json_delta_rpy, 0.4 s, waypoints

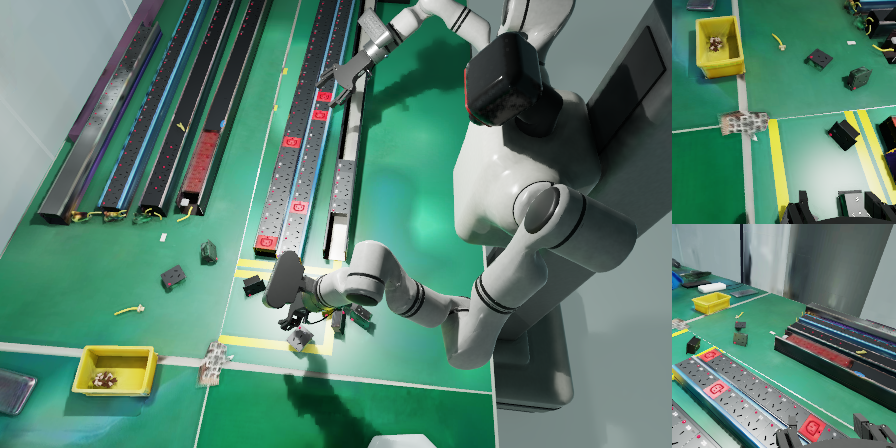R 385 -315 210, 72 43 -55, 59 -80 14, 62. L 397 238 138, 46 -14 -88, -16 -99 7, 62. Camera 262 546 1014, 6 -51 -86, -99 -11 0

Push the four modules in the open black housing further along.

{"right": {"position": {"x": -36.7, "y": 12.0, "z": -44.2}, "rotation": {"roll": -7.7, "pitch": 11.8, "yaw": 22.2}}, "left": {"position": {"x": -119.6, "y": -79.8, "z": 13.1}, "rotation": {"roll": 7.0, "pitch": 23.2, "yaw": 8.1}}}
